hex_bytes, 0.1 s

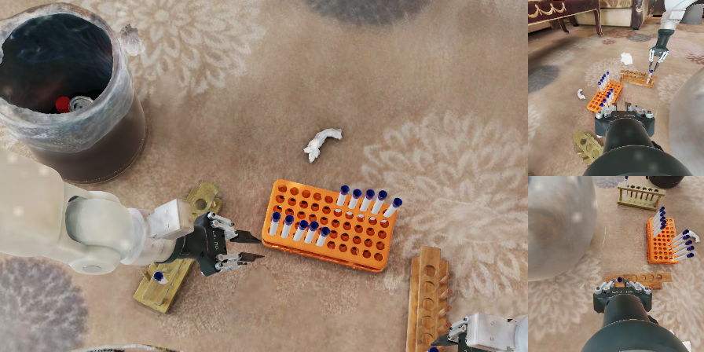R 276 1088 141, -33 94 7, 19 0 98, 24. L -11 1007 290, 69 71 12, 17 1 -99, 24. Camera 1212, 0 92 38, 100 0 0

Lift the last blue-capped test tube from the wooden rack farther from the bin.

80C7FC80D800800800FFF800800800800800800C01
